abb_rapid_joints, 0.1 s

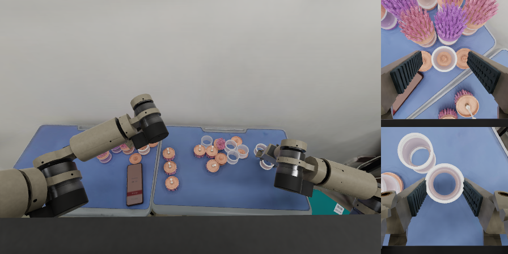R joints 136 -80 18 97 25 -107 -75, 407 -322 42, 31 -20 -93, -56 -83 -1, 48. L joints -125 -112 151 -64 -2 107 -109, 490 205 83, 23 26 -94, 75 -66 0, 63. Base. Head 0 53. Camera 78 0 721, 60 -1 -80, -1 -100 0
T_ROB_R: MoveAbsJ [135.6,-80.4,17.5,97.3,25.2,-107.3,-74.9], vmax, fine, tool0;
T_ROB_R: g_MoveTo 47.7;
T_ROB_L: MoveAbsJ [-125.4,-112.5,151.2,-63.9,-2.0,106.9,-109.3], vmax, fine, tool0;
T_ROB_L: g_MoveTo 63.0;
Set_base [0.0,0.0,0.0];
Set_head [0.0,52.7];

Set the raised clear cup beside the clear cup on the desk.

T_ROB_R: MoveAbsJ [135.4,-80.1,17.3,97.4,25.1,-106.8,-75.2], vmax, fine, tool0;
T_ROB_R: g_MoveTo 32.6;
T_ROB_L: g_MoveTo 63.2;
